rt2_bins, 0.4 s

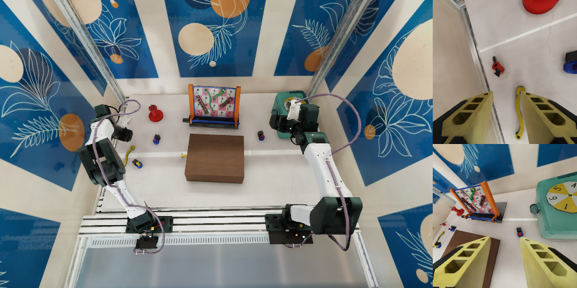R 380 -258 256, 77 31 -55, 14 -93 -34, 43. L 424 474 90, 39 7 -92, -26 -95 -18, 41. Camera -146 7 973, 50 0 -87, -2 -100 -1

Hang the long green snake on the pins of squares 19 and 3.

0 128 128 128 128 128 128 134 127 127 127 126 129 128 139
